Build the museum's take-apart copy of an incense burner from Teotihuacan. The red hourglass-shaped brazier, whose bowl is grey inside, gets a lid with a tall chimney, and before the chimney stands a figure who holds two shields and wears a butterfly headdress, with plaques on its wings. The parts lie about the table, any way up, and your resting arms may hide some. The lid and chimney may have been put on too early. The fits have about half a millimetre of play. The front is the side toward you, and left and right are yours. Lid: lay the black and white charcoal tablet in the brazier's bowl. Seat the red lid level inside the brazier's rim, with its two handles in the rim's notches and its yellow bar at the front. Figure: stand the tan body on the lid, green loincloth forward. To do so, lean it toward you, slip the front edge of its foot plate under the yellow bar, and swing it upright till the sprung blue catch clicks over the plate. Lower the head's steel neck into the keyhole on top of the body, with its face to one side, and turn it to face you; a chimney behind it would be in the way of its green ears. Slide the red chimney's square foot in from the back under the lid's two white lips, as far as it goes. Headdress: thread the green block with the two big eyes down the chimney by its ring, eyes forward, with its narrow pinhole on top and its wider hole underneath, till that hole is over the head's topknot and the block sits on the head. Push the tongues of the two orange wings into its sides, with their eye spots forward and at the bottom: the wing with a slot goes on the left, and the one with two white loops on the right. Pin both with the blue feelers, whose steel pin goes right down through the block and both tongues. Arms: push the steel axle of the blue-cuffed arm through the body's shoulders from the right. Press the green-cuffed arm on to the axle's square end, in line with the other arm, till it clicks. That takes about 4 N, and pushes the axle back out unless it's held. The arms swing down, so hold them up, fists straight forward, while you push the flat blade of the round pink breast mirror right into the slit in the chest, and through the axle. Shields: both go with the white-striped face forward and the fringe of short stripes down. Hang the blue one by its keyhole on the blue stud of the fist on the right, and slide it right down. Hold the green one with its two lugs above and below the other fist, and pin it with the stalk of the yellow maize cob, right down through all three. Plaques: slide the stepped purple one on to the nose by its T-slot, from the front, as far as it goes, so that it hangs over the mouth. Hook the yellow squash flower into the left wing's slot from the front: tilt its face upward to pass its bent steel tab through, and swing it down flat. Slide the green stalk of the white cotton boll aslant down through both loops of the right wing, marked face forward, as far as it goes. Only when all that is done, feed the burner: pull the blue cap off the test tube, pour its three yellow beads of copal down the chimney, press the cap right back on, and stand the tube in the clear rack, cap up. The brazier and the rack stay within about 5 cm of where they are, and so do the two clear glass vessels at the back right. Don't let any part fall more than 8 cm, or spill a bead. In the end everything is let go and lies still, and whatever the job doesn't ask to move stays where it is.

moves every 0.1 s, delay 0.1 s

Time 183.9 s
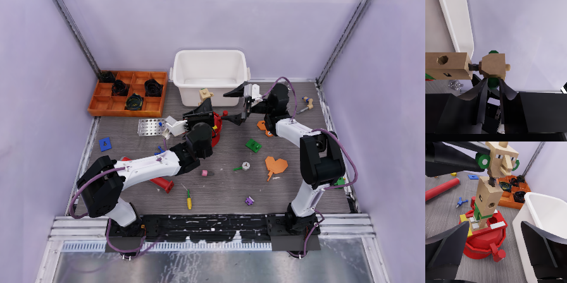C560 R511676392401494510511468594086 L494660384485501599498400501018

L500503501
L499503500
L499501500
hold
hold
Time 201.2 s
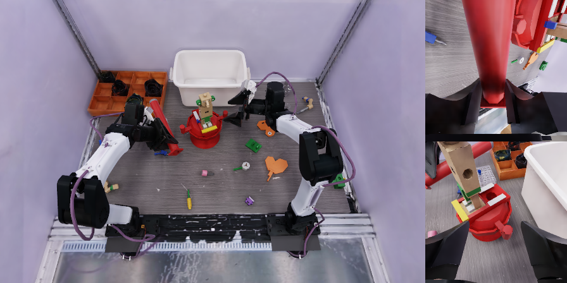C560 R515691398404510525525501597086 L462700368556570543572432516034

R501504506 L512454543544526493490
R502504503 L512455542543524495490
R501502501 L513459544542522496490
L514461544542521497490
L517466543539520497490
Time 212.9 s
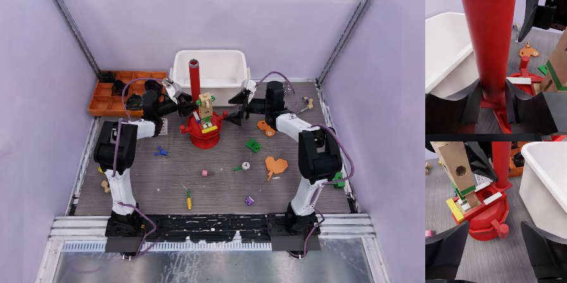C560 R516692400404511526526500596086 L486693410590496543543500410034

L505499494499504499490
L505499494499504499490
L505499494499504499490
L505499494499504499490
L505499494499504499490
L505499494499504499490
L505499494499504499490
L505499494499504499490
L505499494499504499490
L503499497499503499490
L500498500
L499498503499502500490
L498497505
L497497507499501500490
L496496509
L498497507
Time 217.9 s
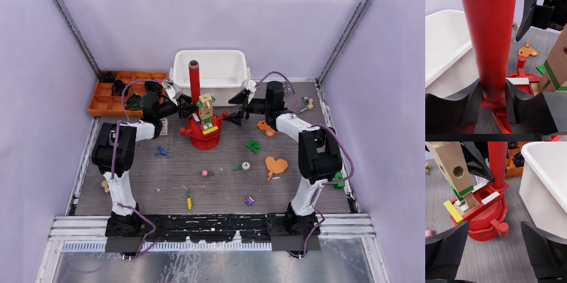C560 R516692400404511526526500596086 L486693408589497545545499410034

L497499502501497498490
L495498504502496499490
L495498504502495499490
L495498505502495500490
L496498503502495500490
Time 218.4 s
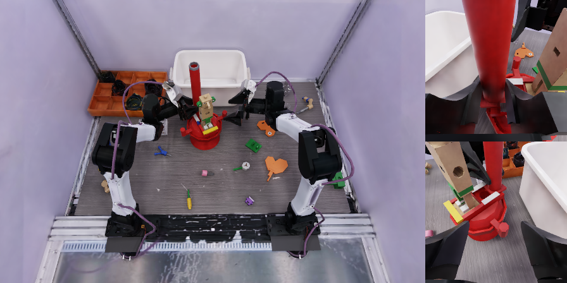C560 R516692400404511526526500596086 L488693406590495543543498410034

L496498503501496500490
L495498504501495500490
L496498504502495500490
L496498504502495500490
L495498506502496499490
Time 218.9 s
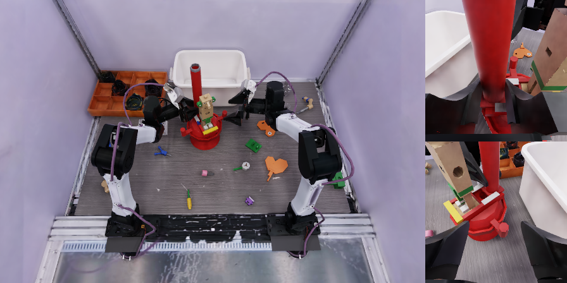C560 R516692400404511526526500596086 L489693404590495543543498410034

L494498508501496499490
L493498508502496499490
L493498508502496500490
L493498509502496500490
L494498508501496500490
L494498508501496500490
L494498508501496500490
L494498508501496500490
L494498508501496500490
L494498508501496500490
L495498507501497500490
L495498507501497500490
L495498507501497500490
L495498506501497500490
L497498506
L498498505
L498498505
L498498505
L498498504
L498498504
L498498504
L498498504
L498498504
L498498504
L499498504
L499498504
L499498504
L499498503
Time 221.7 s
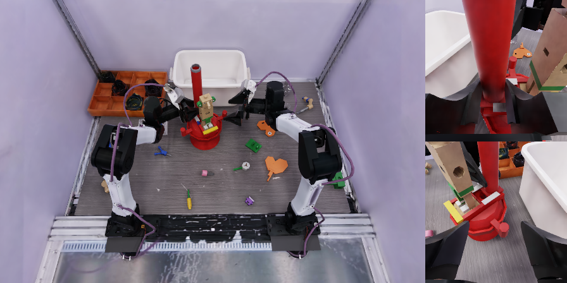C560 R516692400404511526526500596086 L489693404590496544544498410034

L499498503
L499498503
L499498503
L499498503
L499498503
L499498503
L499498502
L499499502
L499498502
L499499501
L499499500500500500490
L500499500500500500514
L500499500500500500506
hold
L503505490499506501500
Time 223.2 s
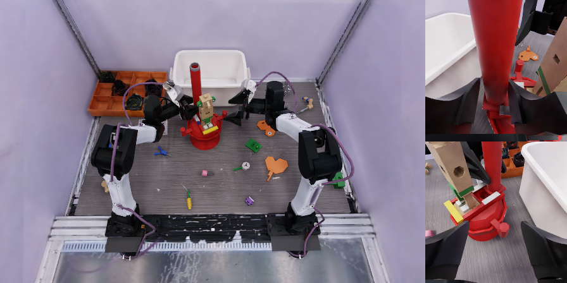C560 R516692400404511526526500596086 L487691408586494551551498414041

L505508485499508501500
L506509483498509502500
L506508483498509502500
L507508481498509501500
L507508480498509501500
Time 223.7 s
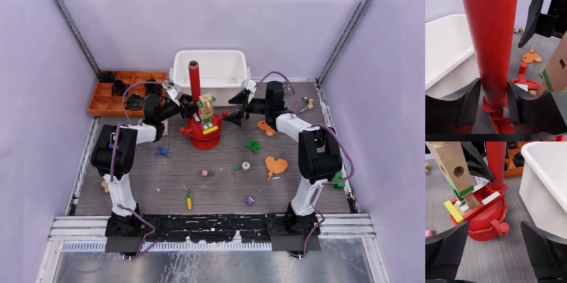C560 R516692400404511526526500596086 L487691408586494551551499414040

L508508479498508501500
L509505479499508501500
L510502478500507501500
L510500478500507501500
L510498478500507500500
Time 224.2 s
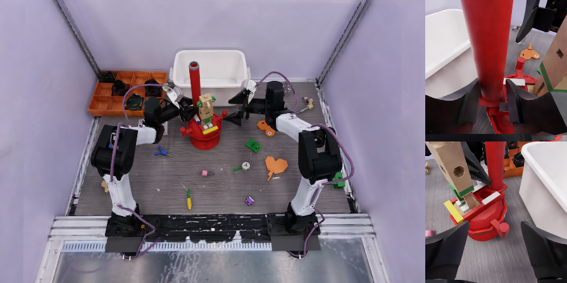C560 R516692400404511526526500596086 L487694406586496551551498414040

L511498479500507500500
L513499477500507500500
L514499476500507500500
L516499474499508500500
L517499473499509500500
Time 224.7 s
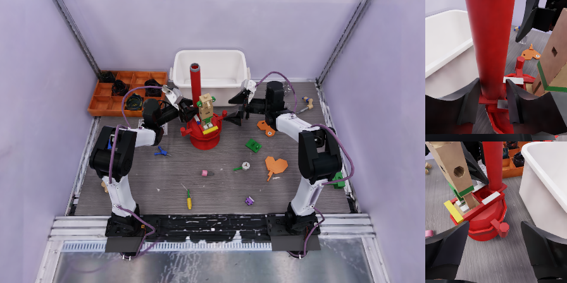C560 R516692400404511526526500596086 L486693405584495553553499415040

L518500472498510500500
L519500471498511500500
L521501469498511500500
L522501467498512500500
L522501467498513500500
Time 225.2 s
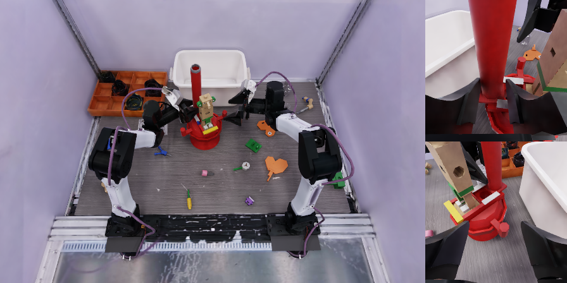C560 R516692400404511526526500596086 L486693405582495557557500418040

L522501468497514500500
L523501468497515500500
L523501468497515500500
L523501468497515500500
L523501468497515500500
L523501470497516500500
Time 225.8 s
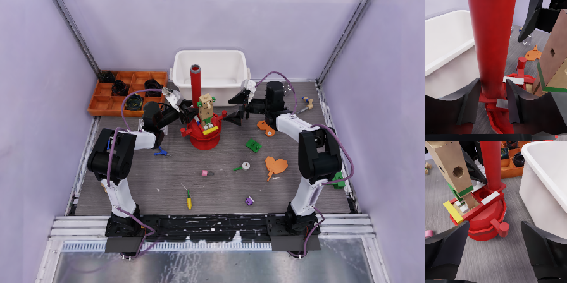C560 R516692400404511526526500596086 L485693404581495558558500419041

L523501472497516500500
L523501473498516500500
L523501473498516500500
L524501473498516500500
L523501473498516500500
L523501473498516500500
L524501473498516500500
L524501473498516500500
L524501473498516500500
L524501473498516500500
L500500500500500500500
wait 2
L502500498
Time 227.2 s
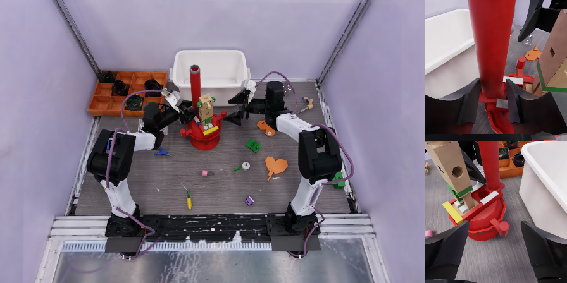C560 R516692400404511526526500596086 L485693404581495559559500419040

L501500498
L501500498
L500500499500502501507
L499501500499502501507
L498501501499503502505
L497502503498502502500
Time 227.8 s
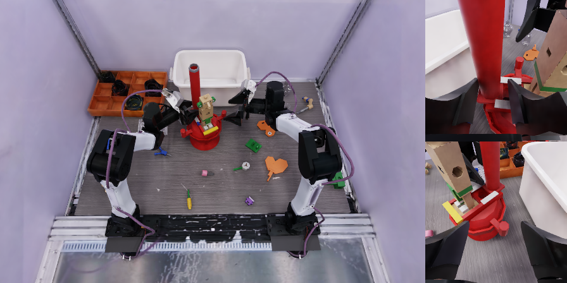C560 R516692400404511526526500596086 L486693403582495557557500418047

L496502504498502502500
L496502505498502502500
L496503506498502503500
L496503506498503503500
L496503506498502503500
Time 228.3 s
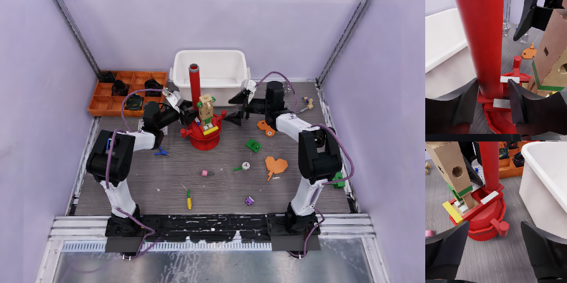C560 R516692400404511526526500596086 L486693402584498554554499416047

L496502506499502502500
L496503506499500502500
L496502506500500502500
L496502507
L496502507500500502500
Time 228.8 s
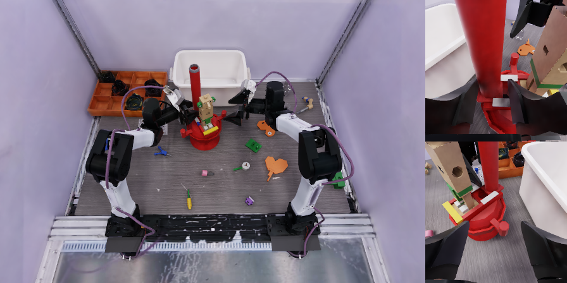C560 R516692400404511526526500596086 L486694402586501551551499414047

L496502506
L498504505500501502500
L499506503
L499506503499502502500
L499507503499502502500
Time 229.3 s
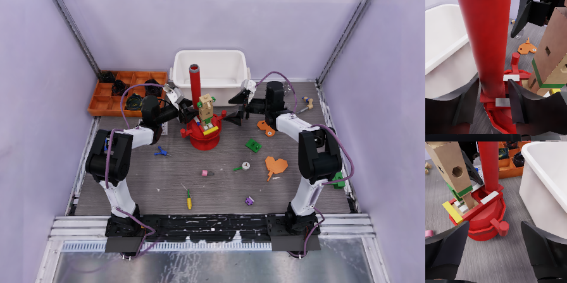C560 R516692400404511526526500596086 L486693403587502549549500413047

L498507504498502502500
L499508503498502502500
L499510503498502502500
L499511503498501502500
L499511503498501502500
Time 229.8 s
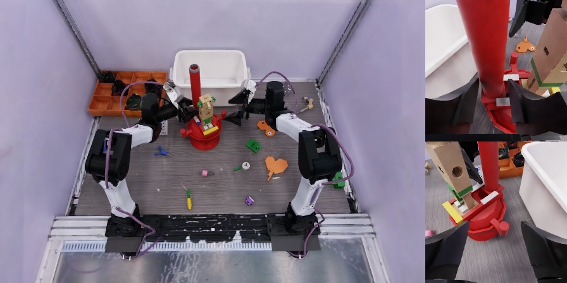C560 R516692400404511526526500596086 L486693403589503546546501411047

L499512504497501503500
L499512504497502503500
L499512504497502503500
L499513503497502502500
L499515503497502502500
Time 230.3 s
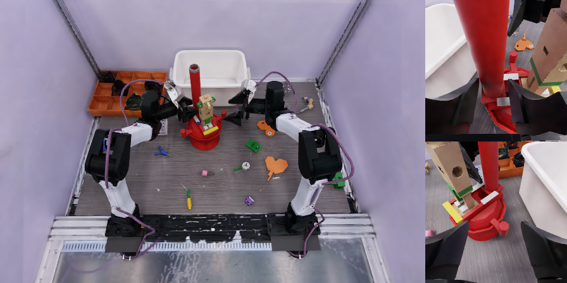C560 R516692400404511526526500596086 L486692403590505543543501410047

L499515503497502502500
L499514504497502502500
L499513503497502502500
L499512503497502502500
L499513503497502503500
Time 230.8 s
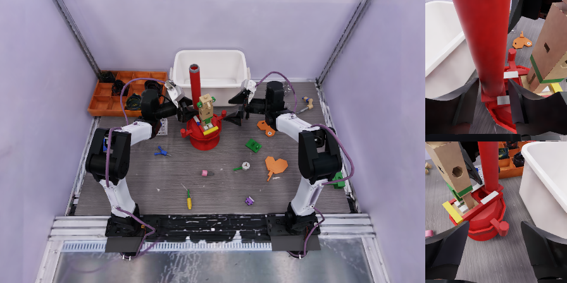C560 R516692400404511526526500596086 L486693403591507540540501408047

L499514503497501502500
L499512503498500502500
L499509501
L499507502
L500506502
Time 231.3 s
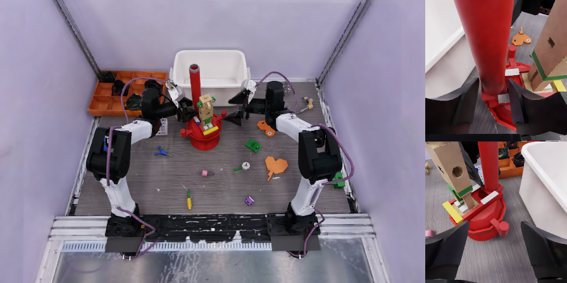C560 R516692400404511526526500596086 L486695403592509539539501408047

L500505501
L500502501
hold
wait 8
L502499498500500500491
L504499496500500500491
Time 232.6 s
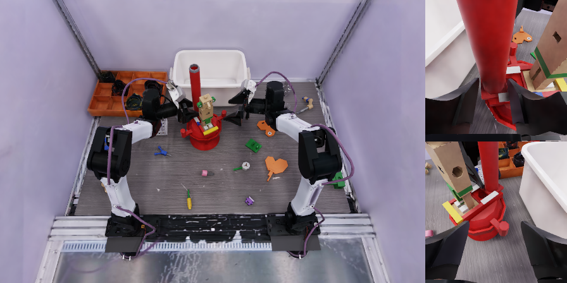C560 R516692399404511526526500596086 L486697403591510539540500408045

L504499495500500499494
L503499494
L503499493
L504499491
L505500489
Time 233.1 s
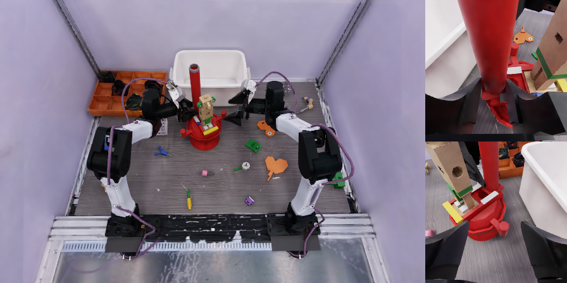C560 R516692399404511526526500596086 L485697404591510540540501409038

L505500488
L506499487
L506497486
L506496486
L506495485
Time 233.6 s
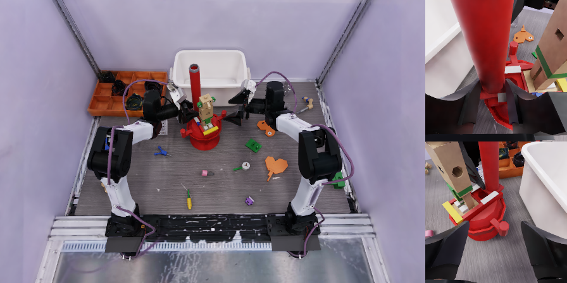C560 R516692399404511526526500596086 L486698403591511541541500409038

L506494486
L505494486
L505494487
L505494487
L505495488
L505494488
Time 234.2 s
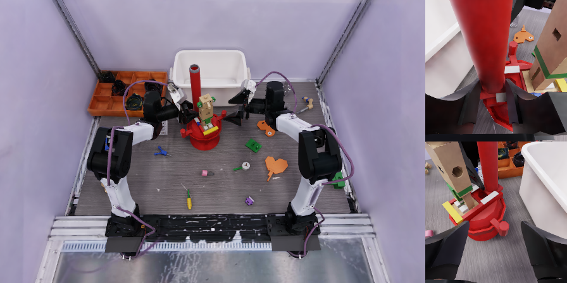C560 R516692399404511526526500596086 L486698402590511541542501409038

L504495489
L503496493
L501498497
hold
hold
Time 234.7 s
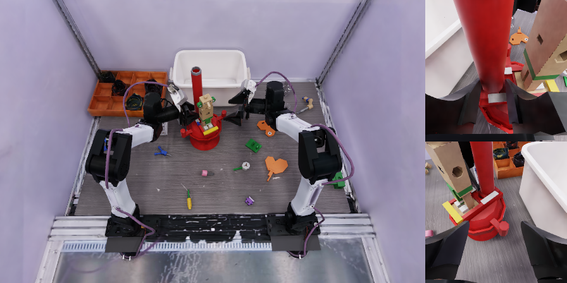C560 R516692399404511526526500596086 L487697400591510541541500409038

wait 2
L501501498
L502501497
L502501495
L503501494
L503500494
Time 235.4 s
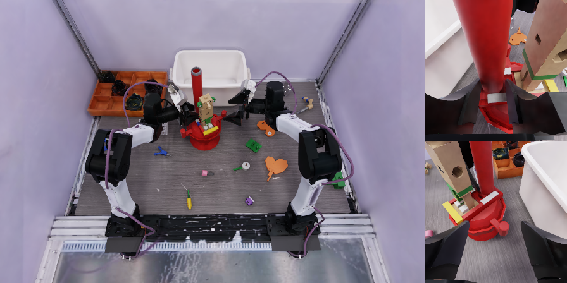C560 R516692399404511526526500596086 L488697399591509540540500409038

L503500494
L503501495
L503501495
L503501496
L502502496
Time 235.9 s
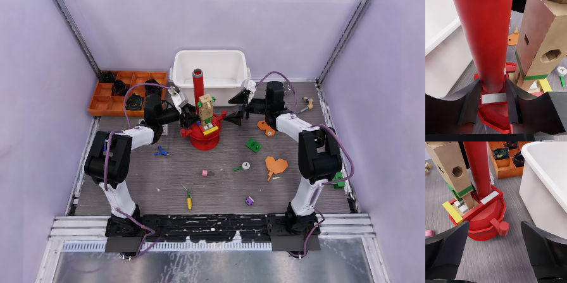C560 R516692399404511526526500596086 L489696397592509539539500408038

L502502497
L502502497
L502502498
L502502498
L502502498
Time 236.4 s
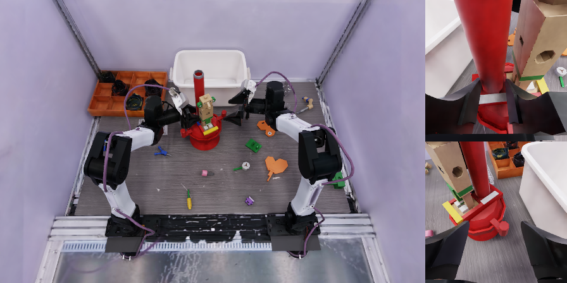C560 R516692399404511526526500596086 L489696396591509540540501408038

L502502498
L502502498
L502502498
L501502498
L501502498
L501502498
L501502498
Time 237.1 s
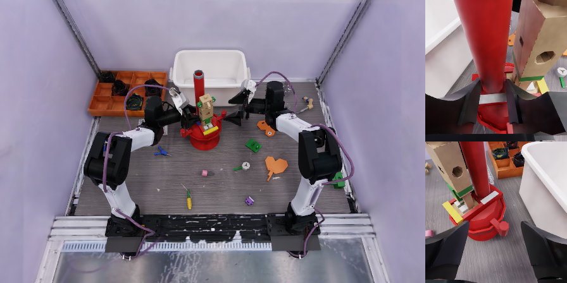C560 R516692399404511526526500596086 L489696396591509541541501409038

L501502498
L501502498
L501502498
R507507504491508499494 L499502500498500500500
R514515508482516497494 L497501502
R527523509471527496500 L496501504
R539529509463536495500 L495501505
R550531504460542495500 L490500501
R555528502460546496500 L485500497498501500500
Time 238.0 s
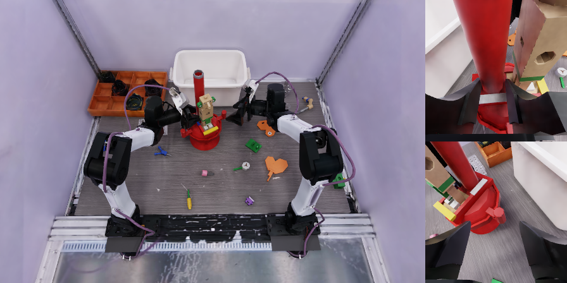C560 R523700401414526544550525583081 L489696396591509541541501409038

R559528495462548496500 L478499491498502501500
R561530491463549496500 L474499486497504501500
R564532485464550496500 L467493484491500497500
R566532480465551496500 L462487487485495493500
R569532473467553495500 L461478488474482485500
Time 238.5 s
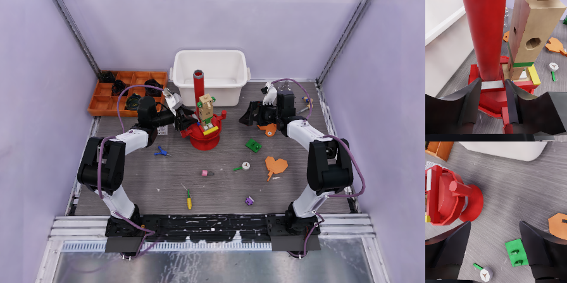C560 R544710396447554566584547528081 L481694391591511540541492409039

R570531467469554494500 L462470491465472479500
R572529460472555492500 L488459485464469476500
R574527455474555490500 L511452483467470474500
R576525448476556488500 L529452478470473472500
R577523442478557486500 L538456474471475470500
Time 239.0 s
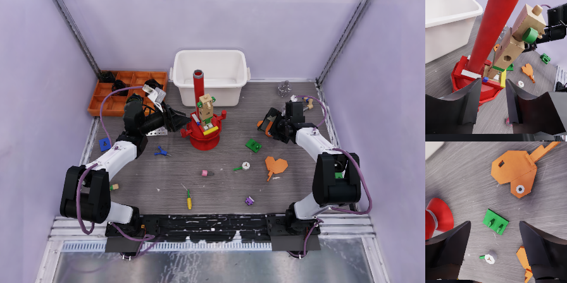C560 R566719382493578562583539461081 L482676378582506556551450430039

R576519435480557483500 L530459474470475467500
R576515429482556481500 L521458475470473464500
R574508425484554478500 L510454472469474460500
R574504421486552475500 L502450469469474456500
R570498418488550471500 L489450468469477453500
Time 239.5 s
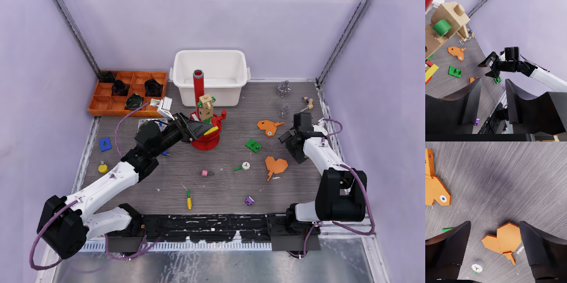C560 R586723362534586539552517416081 L497659358575497566533416457039

R568493415489547469500 L480453468469478451500
R560492434494536472500 L472460472471483455500
R553492454499525476500 L471466474474487459500
R543501464497517482500 L475477485480491470500
R535510467494513487500 L482486492486493480500
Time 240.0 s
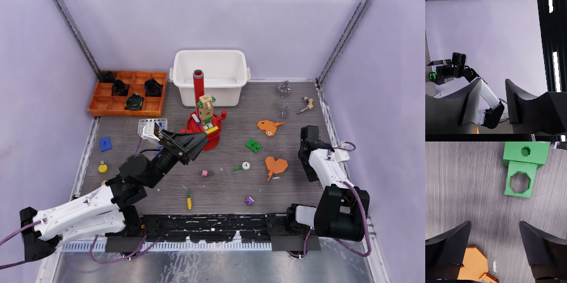C560 R603722341565575511513503401081 L493639335565482574483402491039

R525509476493509491500 L489497505491493490500
R517505483494506492500 L495503510495492497500
R512500491495502493500 L498506513497493500500
R510499492495502493500 L500506512498493502500
R510500491495502494500 L500505512499494502500
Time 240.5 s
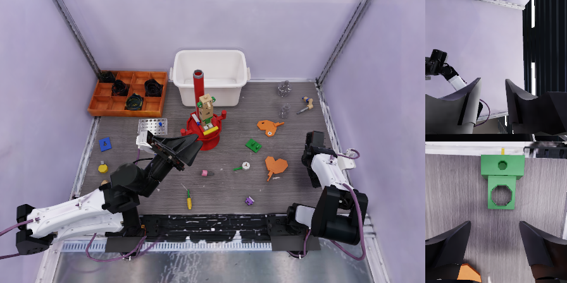C560 R608724336569572505504502400081 L489635332561480577469405500039

R509500490495502494500 L501504511500494502500
R508500491495501495500 L501503509500496502500
R506499492496501496500 L500501507501497501500
R504499495497500497500 L500499504
R502500497 L499497503
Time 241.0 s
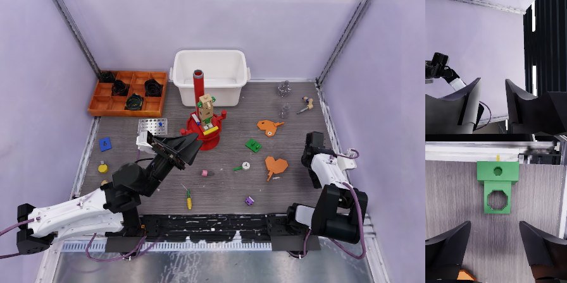C560 R610724334572569501503498400081 L489637334559482579470404500039

R500500497 L499496501
R499501499 L499497500
hold
hold
hold
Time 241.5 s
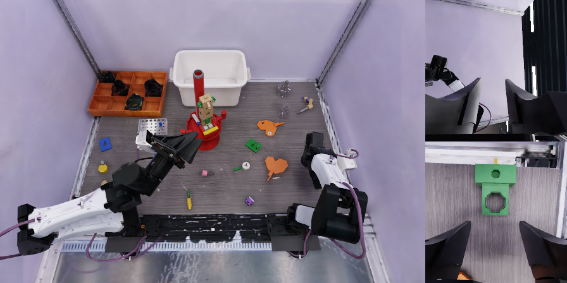C560 R611724334573568500503497400081 L489636334558480579470405498039

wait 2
R506505500501501500490
R513509500502501499490
R512509501502501499493
R513508505503500498500
R512506510504499498500
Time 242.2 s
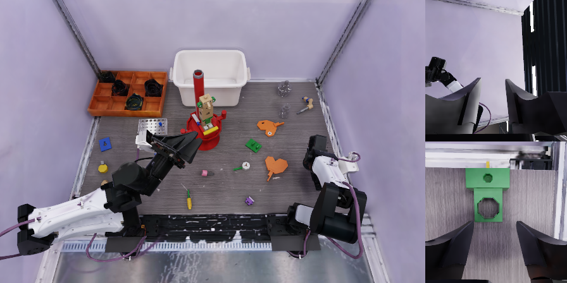C560 R614727332574568498501495400071 L489636334558480579470405498039

R514507510504500498500
R511505509504500499500
R509504510504499499500
R508503510505499500500
R508505509504499500500
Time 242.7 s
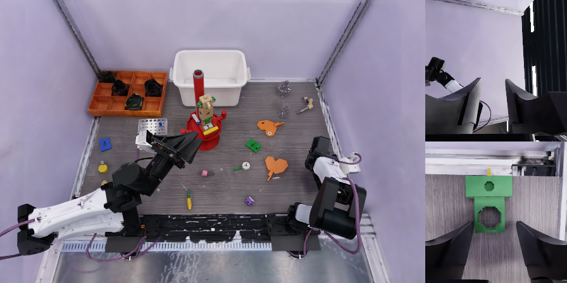C560 R617730332575566497500495400071 L489636335558480579470405498039

R506504508504499500500
R505505509504498501500
R505505509504498501500
R504504509504499501500
R502503509505498502500
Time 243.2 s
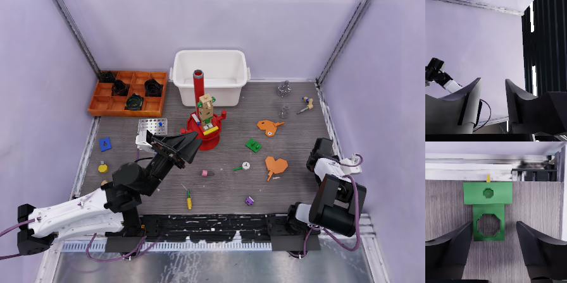C560 R620731331575566496500495400071 L489636334558480579470405498039

R500501510505498502500
R499500509505498502500
R499499510505499501500
R499499510505499501500
R499499508505499501500
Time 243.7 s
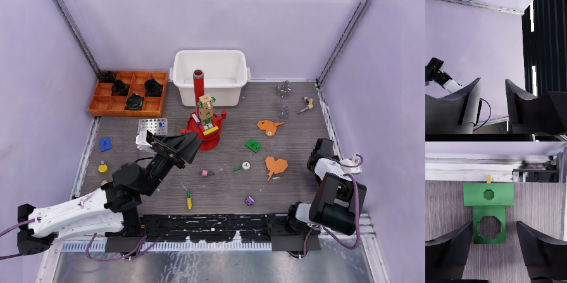C560 R620732332575566498501496400071 L489636334558480579470405498039

R499499507504499501500
R499499504
R500499502
hold
hold
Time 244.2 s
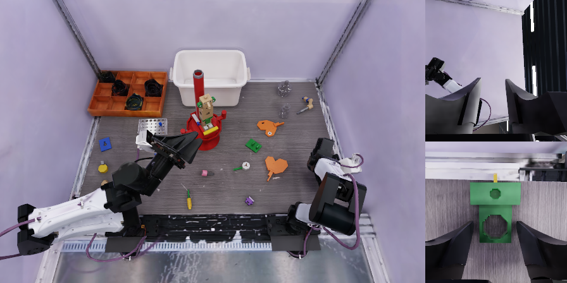C560 R620732334574567501502499400071 L489636334558480579470405498039

hold
hold
hold
hold
R500500499499500500460
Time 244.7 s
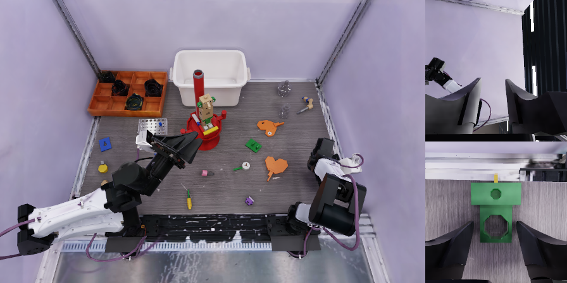C560 R620732334574567501502500400071 L489636334558480579470405498039

R500500499499500500460
R500500499499500500471
R500500499499500500485
R500500499499500500485
R500500499499500500485
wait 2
R500492499
R500485499
R500474499
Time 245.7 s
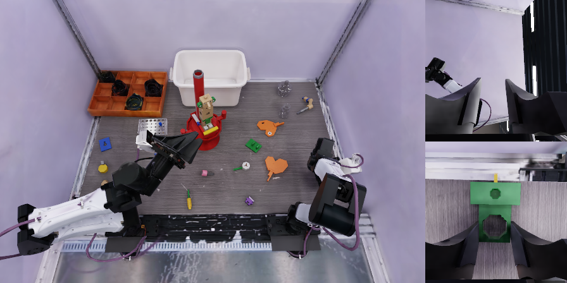C560 R620732334574567501502499400046 L489636334558480579470405498039

R501463502
R503460506
R503464505
R501477502
R501487501
